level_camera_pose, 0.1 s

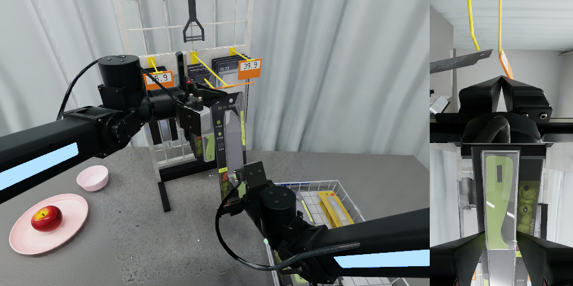R 56 430 394, -33 22 92, -94 1 -34, 41. L 12 193 417, 93 2 36, 1 -100 2, 0. Camera 709, -1 60 80, 100 1 0
R514607349467522592406501466041 L503548354593502536501400502000

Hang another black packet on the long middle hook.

R513608351466523591407501465000
